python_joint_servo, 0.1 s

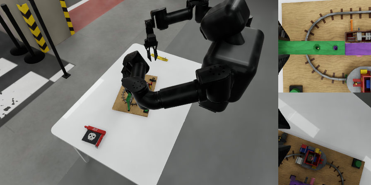R joints -85 -45 91 -87 -15 6 87, 440 -144 271, -33 23 -91, 79 59 -14, 26. L joints -73 32 -88 -96 15 78 -55, 472 127 161, 0 -3 -100, -97 -25 1, 20. Camera 49 745 1082, 31 -55 -78, -87 -50 0
right.servo_j([-1.489, -0.788, 1.594, -1.511, -0.254, 0.106, 1.520])
right.gripper.move(0.026)
left.servo_j([-1.273, 0.550, -1.542, -1.669, 0.268, 1.356, -0.954])
left.gripper.move(0.020)

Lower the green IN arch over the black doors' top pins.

right.servo_j([-1.488, -0.789, 1.594, -1.511, -0.255, 0.105, 1.519])
right.gripper.move(0.027)
left.servo_j([-1.293, 0.544, -1.569, -1.650, 0.330, 1.337, -0.904])
left.gripper.move(0.000)
